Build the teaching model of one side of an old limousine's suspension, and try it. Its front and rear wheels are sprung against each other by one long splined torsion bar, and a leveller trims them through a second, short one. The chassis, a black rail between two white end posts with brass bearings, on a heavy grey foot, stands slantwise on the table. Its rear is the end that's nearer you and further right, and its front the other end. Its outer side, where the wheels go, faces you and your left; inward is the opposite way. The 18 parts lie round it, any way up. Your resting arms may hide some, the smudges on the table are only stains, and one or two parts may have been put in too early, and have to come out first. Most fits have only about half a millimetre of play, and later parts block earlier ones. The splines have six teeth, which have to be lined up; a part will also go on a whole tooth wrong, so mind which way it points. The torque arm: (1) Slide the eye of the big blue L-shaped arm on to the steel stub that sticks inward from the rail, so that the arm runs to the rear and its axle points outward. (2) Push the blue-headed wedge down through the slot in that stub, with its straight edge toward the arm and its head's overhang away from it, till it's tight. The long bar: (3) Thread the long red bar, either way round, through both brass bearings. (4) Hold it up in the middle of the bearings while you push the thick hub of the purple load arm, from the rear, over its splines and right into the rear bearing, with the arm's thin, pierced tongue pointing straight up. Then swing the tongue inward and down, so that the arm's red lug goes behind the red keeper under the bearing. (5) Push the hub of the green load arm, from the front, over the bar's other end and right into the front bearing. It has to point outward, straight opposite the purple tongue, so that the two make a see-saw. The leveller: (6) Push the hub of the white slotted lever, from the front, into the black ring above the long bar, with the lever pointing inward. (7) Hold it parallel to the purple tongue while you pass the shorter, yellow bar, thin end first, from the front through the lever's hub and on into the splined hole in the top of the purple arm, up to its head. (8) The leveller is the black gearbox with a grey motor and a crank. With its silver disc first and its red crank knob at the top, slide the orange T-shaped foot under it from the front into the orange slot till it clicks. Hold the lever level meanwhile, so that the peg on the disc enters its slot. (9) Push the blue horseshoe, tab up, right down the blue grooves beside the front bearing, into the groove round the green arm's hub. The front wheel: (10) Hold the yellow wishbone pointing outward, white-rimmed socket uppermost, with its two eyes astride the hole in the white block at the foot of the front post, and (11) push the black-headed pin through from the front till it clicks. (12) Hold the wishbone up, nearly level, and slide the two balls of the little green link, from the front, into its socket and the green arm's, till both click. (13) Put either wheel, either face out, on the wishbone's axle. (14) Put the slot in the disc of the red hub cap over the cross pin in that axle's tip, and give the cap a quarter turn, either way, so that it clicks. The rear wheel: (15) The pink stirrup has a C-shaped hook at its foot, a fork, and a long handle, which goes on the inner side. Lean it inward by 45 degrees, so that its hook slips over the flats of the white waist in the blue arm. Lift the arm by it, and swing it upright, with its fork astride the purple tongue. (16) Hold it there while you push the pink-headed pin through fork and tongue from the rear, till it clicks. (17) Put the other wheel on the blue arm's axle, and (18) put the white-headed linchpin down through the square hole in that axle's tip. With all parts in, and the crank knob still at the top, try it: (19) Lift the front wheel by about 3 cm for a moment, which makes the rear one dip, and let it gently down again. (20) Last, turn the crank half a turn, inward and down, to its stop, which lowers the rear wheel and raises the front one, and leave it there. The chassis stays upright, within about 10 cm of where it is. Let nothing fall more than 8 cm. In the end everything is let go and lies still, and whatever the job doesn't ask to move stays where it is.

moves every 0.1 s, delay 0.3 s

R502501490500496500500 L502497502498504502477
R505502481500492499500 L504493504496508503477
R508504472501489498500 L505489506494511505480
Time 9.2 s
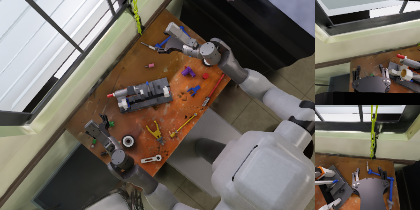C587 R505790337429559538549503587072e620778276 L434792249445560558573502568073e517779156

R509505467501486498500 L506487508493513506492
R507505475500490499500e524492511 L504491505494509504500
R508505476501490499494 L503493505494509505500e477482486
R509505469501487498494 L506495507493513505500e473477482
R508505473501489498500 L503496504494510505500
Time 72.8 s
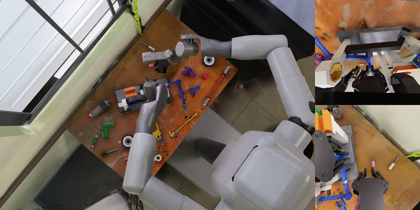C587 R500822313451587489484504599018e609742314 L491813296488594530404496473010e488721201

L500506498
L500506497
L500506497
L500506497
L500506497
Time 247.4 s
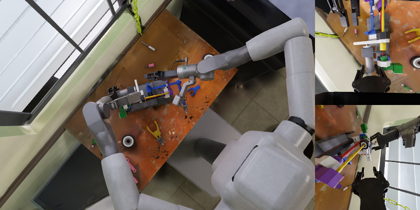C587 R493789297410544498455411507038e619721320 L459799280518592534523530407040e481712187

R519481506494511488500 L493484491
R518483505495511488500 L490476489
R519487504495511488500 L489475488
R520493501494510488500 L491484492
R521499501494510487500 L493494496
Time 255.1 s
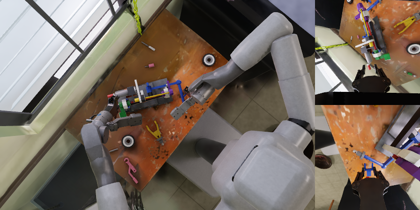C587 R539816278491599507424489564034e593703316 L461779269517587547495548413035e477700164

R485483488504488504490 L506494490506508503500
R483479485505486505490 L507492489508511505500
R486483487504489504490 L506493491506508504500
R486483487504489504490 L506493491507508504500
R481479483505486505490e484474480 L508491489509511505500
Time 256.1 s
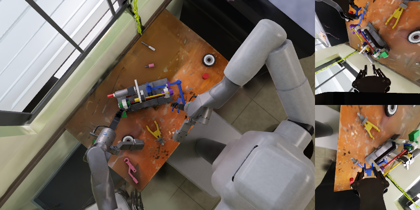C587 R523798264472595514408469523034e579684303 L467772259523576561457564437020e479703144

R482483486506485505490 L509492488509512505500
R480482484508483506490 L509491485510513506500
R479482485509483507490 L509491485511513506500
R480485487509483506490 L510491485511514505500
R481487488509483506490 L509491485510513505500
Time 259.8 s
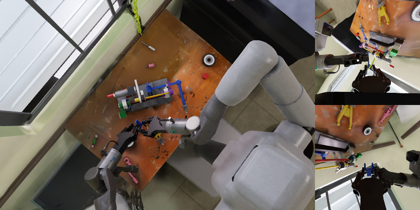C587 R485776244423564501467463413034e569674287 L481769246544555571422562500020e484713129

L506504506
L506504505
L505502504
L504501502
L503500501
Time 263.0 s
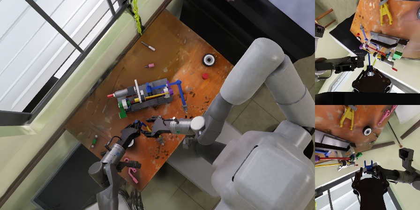C587 R490772245424565501466462414048e573672290 L484772249545555570422563501005e482713131

R493505528495505499500 L496501505503497505497
R490504536495507500500 L497503505503497505497
R488506535496505499500 L497504507504496507497
R484505533497504499500e511519519 L495505509505495509497
R483504534498504500500e509521518 L496504509505495508497
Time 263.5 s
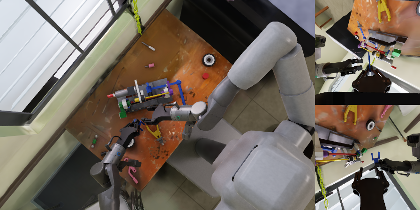C587 R489771259425566503458455421048e582675300 L482772251539555574419558500005e483714130

R479505528499501500500 L496504509505495509497
R474504526502499501500 L495505509505495510497
R474504525503498501500 L496505509505495509497
R473505522504496501500e493518504 L496506509505495508497
R469505521505495501500e491521503 L496506509505495509497
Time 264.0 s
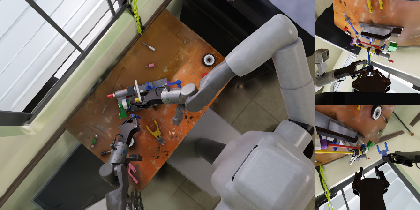C587 R479773274425566503456454423048e584682306 L478773257521553582410542496005e484715128

R470505518504496501500 L496507509505495509497
R469504517505495501500 L497507512506494510497
R471504516506494501500 L496508513506493511497
R481504513504497501500e492514500 L500507508504496507497
R493503505e499512504 L499507509505496508497
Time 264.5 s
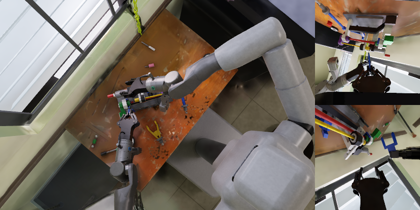C587 R464775284424565501464460416048e580688306 L474775262502545589404525489005e483717129

R499502501 L494507513507493512497
L500508508504496507497
L501508507503497505497
L496505508504496508497
L498507508503497507497
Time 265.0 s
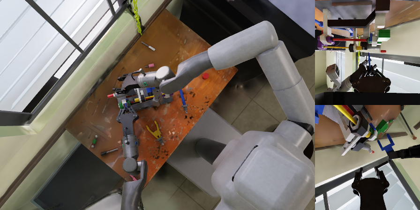C587 R460776287423564501467462414048e577692305 L471777268486535593402510481005e482721134

L499506504502498504497
Re502506503 L501507502501499502497e500509503
Re502506504 L500509501501499501497
L499509502501498501497
L499508502
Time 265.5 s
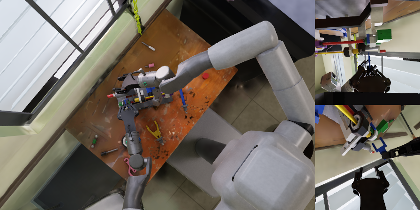C587 R459776287423564501467463413048e577692305 L470778271477527593403500476005e480724138

L501508502501500501497
L501506501
L501505499
L501502499
L501502499
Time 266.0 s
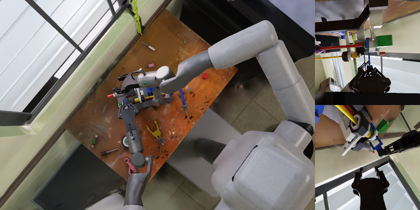C587 R459776287423564501467462413048e578693306 L469782272475525593403499474005e480727140

L501502499
L501502499
L501502499
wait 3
L500503500
L500505499499501499497
L501507499
L500507500499501499497
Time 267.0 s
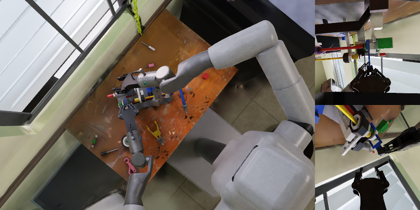C587 R459776287423564501467462413048e578693306 L469782272475525593403499474005e480728140

L501505500
hold
L501502501
L501505501
L501506501
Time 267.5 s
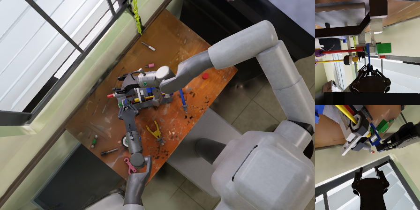C587 R459776287423564501467462413048e578693306 L469785271477527593403500476005e480728140

L500506500
L500504500
L500502501
hold
hold
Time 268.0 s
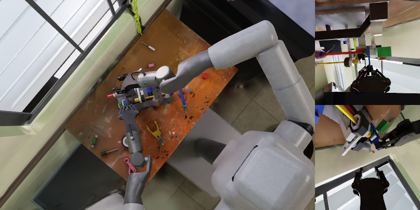C587 R459776287423564501467462413048e578693306 L469787271477527594403500476005e480729141

hold
L501505500
L501508500
L500509500
L500505500
L500505500
L500506500499500500497
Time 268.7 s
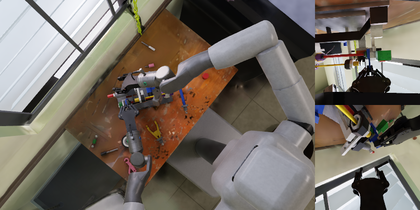C587 R459776287423564501467462413048e578693306 L469789271477527593403500476005e480730142

L500508499
L500508499
L500506499
L500504499
L500504499
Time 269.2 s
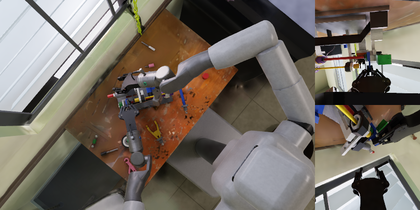C587 R459776287423564501467462413048e578693306 L469791272477527593403500476005e481730141

L500504499
L500503500
L500503500
L500503499
L500503499
L500503500
L500503500
L500503499
L500503499
L500503500
L503500487499500500515
L506496474499500500515
L512500468497499496511
L516503471495499492500
L516505476495500493500
L516507478495500492500
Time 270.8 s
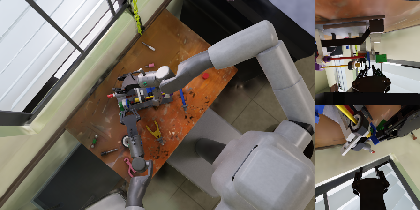C587 R459776287423564501467462413048e578693306 L472792263477530593403502475018e482729136

L519512477494499489500
L517511480494499491500
L518512479494500491506
L520514477493500489506
L517513479493499490500
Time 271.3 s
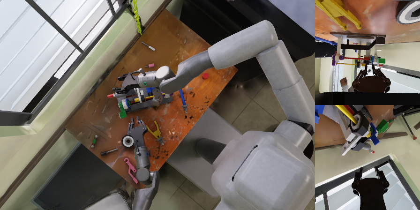C587 R459776287423564501467462413048e578693306 L480798251482544588405515473018e486725126

L518512480494499490505
L520514478493499489500
L518513479494499491500
L518512479494500491500
L520515476493500489500
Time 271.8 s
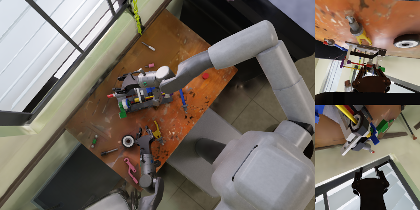C587 R459776287423564501467462413048e578693306 L489807239491558581410529469027e489723120

L518513479494499490500
L517513480494499491505
L517512481494499491505
L515511483494499492500
L512508487496500494500
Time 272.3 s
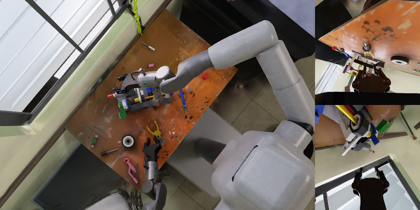C587 R459776287423564501467462413048e578693306 L498814228501568573416540464028e492721116

L510506490497500495500
L507505491497499496500
L506504493498499497500
L506503494499500497500
L505502495499500497500
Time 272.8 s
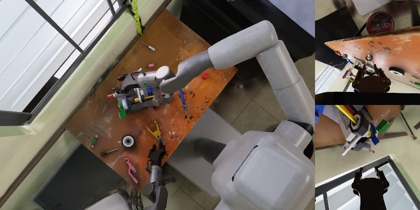C587 R459776287423564501467462413048e578693306 L504819221508574567421546459031e494720114

L503503495498500497500
L504503495
L503502496499499498500
L502501497
hold
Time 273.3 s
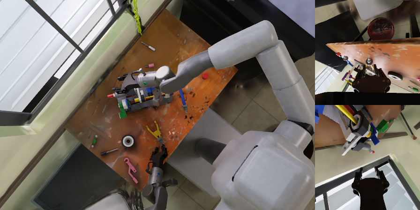C587 R459776287423564501467462413048e578693306 L506821218512575565423549458031e494720113

hold
hold
L501505506
L502510511
L502509509
L501507507500500500495
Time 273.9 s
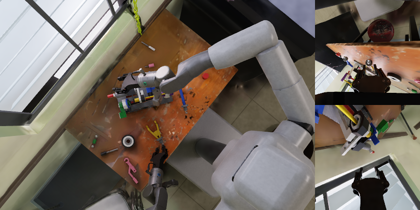C587 R459776287423564501467462413048e578693306 L507822218512575565425549457031e494721114

L500507507500500501495
L501507507
L501506506
L501504505
L500504505
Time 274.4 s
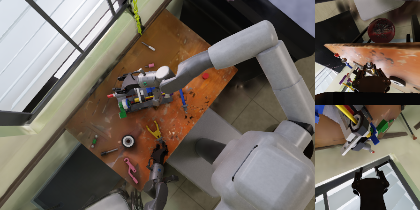C587 R459776287423564501467462413048e578693306 L507826223512575565424549457027e490724119

L500505505
L500504504
L500503502
L500503500
L500503499500499500474
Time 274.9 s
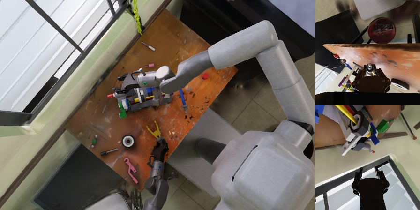C587 R459776287423564501467462413048e578693306 L508828225512575565424549458026e489726122

L500503498500499500474
L500501499500500500484
L500501499500500500484
L500501499499500500484
hold
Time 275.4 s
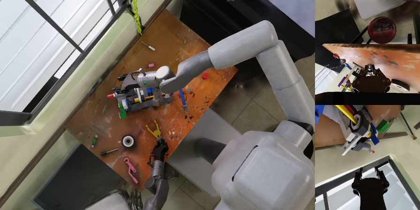C587 R459776287423564501467462413048e579693307 L508828225511574566424549457018e489725121

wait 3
R499499510501496501500 L500488500
R498499520502492502500 L500475500500500499490
R512483513496494505500 L497461510504499493490
R527466496490496508500 L494456516505498487490
R532454487488496510500 L491455519506498485490
R533453485487495510500e552498519 L491456520506497485490
R533454485486496510500e553504517 L490458519505497485490
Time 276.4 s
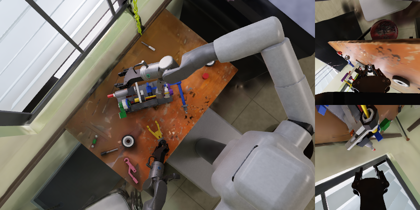C587 R464769290419558490478455413048e588693311 L509817226520573566432559456018e491722118

R533456485485497510500 L491459519506497484490
R531461484484497509500 L490459519506497484490
R528466486483498508500 L491459518505497485490
R523475488483500507500 L492460518505498486490
R519482490484501506500 L493463517505498486490
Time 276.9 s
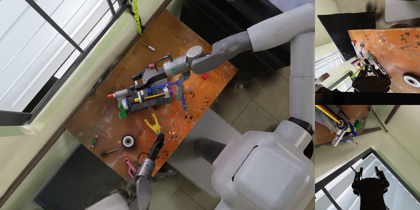C587 R481747282412538472494432427048e611693318 L507796234538557572457580459018e491719117

R513491493489501503500 L494475513504498491490
R510494493488502502500 L494475513504498490490
R511493492483502504500 L495467515504498485490
R508497494489501502500 L495477512503499491490
R508499495489502501500 L495481512503498491490e497506505
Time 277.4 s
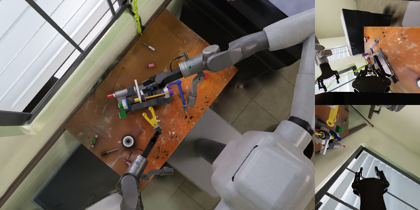C587 R489738278408521466500415448048e624698320 L505781241548542577481591462018e489718119

R511494493484503504500 L495475515504497485490e496507507
R513496492482503504500 L495475516505497484490
R513497491481503503500 L495478516505498484490
R513496491481503503500 L495481516504498483490
R513497491482503503500 L494485517504497483490
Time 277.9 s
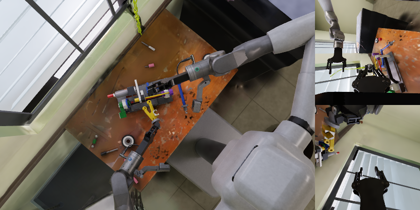C587 R495735275406506466504404473048e629703320 L502768248554524581507594468018e487720123

R513496492482503503500e508517499 L495490516504497483490
R513496492481502503500e507517499 L496492515504497482490
R513497492481503503500 L496495515504497482490
R512499492481503503500 L496496516504498483490
R513506493482503505500 L496497516503498482490
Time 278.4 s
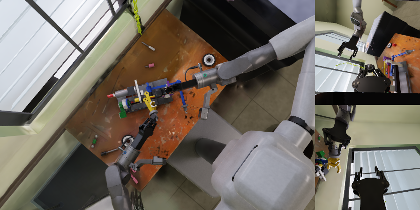C587 R501732271405488472510401506048e632710320 L500760256554499584539589476018e483724131

R513514494483504506500 L496496516503497482490
R511528496485505505500 L497497514503497484490
R509537499487505505500 L497497513503498486490
R506536500490504504500 L497498510503499489490
R505536500493504503500 L498498510502498490490e502515508
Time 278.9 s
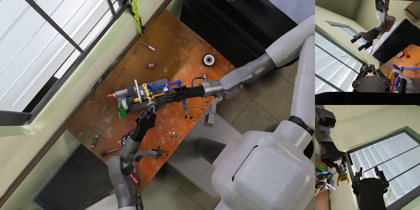C587 R507735269405470486524409534048e630720319 L498757263546477586566573484018e481730139

R505536502494504505500e491537491 L497498510502498489490e503515507
R505540503495504505500e495541487 L497497510503498489490
R503528503496503502500 L498498507502499493490
R498526503496503503500 L498497507502499494490
R495526505495505506500 L497497508502498493490
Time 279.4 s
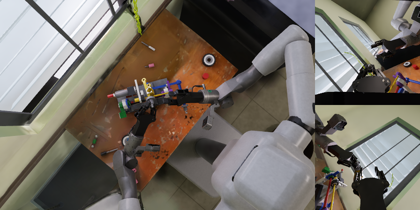C587 R510753271409459498536417544048e622735317 L497756268538465586580558489018e481736145

R494529503495504504500e497538480 L499498507501499493490
R496520501497503503500e507531482 L499498505501499495490
R493508504498503501500 L500500502e504509498
R489497501 Le504509496
R488493501e504507495 L497499500
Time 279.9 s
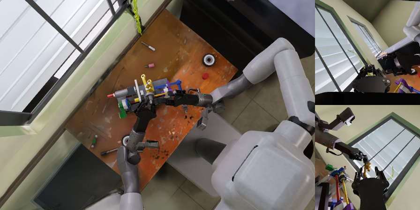C587 R509765273412453507544423546048e619749310 L496755271532459585587549491018e482739148

R490494501e508509493 L497499501
R493497502 L498499501
R494496501 L498499501
R493496500
R493495501e504507494 Le504507496
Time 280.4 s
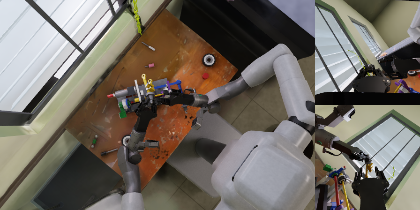C587 R504763274412453508545423546048e621754307 L496755271532458585587549491018e483741147

R493496500e507509493 Le504508496
R497499501 L497500500
L498500500
L498500500
L498499501
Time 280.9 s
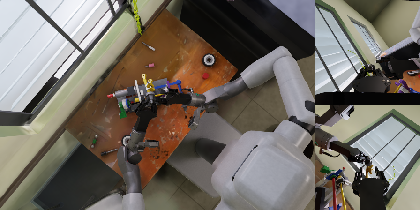C587 R501762274412453508545424546048e621756305 L496755271532458585587549491018e484742146

L498499501
L498499501
L498499501
L498499501
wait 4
R493496501
R488493501
R487492503501500500500
R491495502
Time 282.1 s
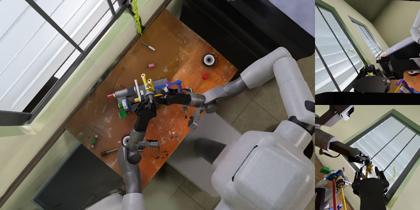C587 R500761273412454507544423547048e621756305 L496755271532458585587549492018e484743146

R493495502e501505496
R493496502e502506495
R494497503
R494497501
R493496501
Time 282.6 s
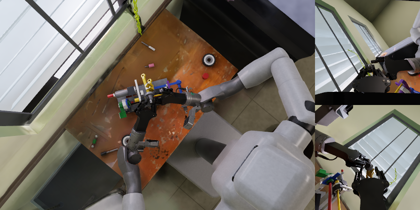C587 R495758274412454507544423546048e619757305 L496755271532458585587549492018e484743146

R493496502
R496497502
R499499501
R499500501500500500460
R499499501500500500460
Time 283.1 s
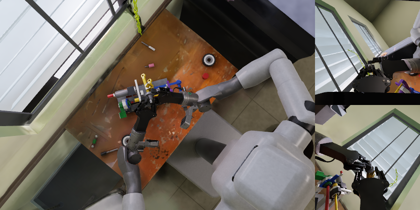C587 R492757274412453507544423546048e618758304 L496755271532458585587549492018e484743146

R500499501500500500466
R500500500500500500468
R500500500500500500468
R500500501500500500468
hold
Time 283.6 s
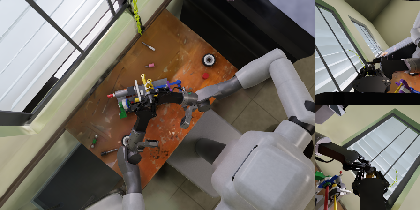C587 R492757274412453507544423546034e618758304 L496755271531458585587549492018e484742145

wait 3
L496506488500500500515
L492512476500500500515
R500500503 L485521472494501502512
L483525476489501504500
L486516483492501505500e502493484
L485517485490502506500e502491485
L481522483485502507500
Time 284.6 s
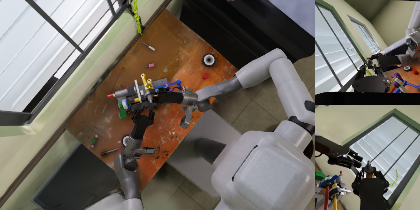C587 R492757275412453507544423546034e618758304 L491761262534465587585551487031e484739140

L477524481483502509500
L478523481484503510500
Re504504497 L477523481483503510500
Re504504497 L477523481483502509500e502491489
R501502498 L477522481484502509500e503494491
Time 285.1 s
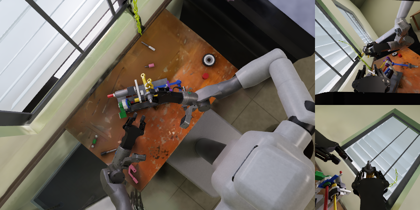C587 R492757275412453507544423546034e618758304 L483772253543492590576556469031e484732134

R500501497 L477522481484502509500
R500500497 L477522481484503509500
R500500498 L477521481484503509500
R500500498 L477523481484502509500
R500500498 L477522481484502509500
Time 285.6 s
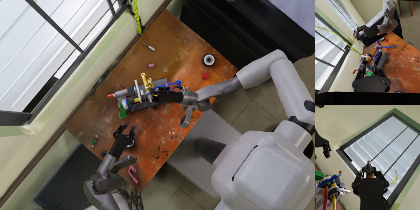C587 R492757275412453507545423546034e619759303 L472783243546527584564555447031e484727131

R500501498 L478523481483503509500
R500501498 L479522482484503509500
L479521482484503509500
L479522482483503508500
L479521483484503508500
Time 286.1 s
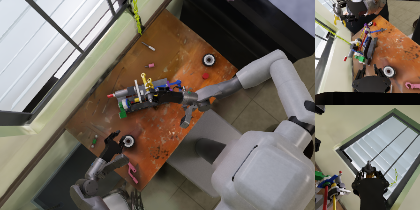C587 R492757275412453507545423546034e618759303 L461795233543558569552546428031e482723133

L479522482484503509500
L478522481483503509500
L479522481483503509500
L479522481484503509500
L481521482485503508500
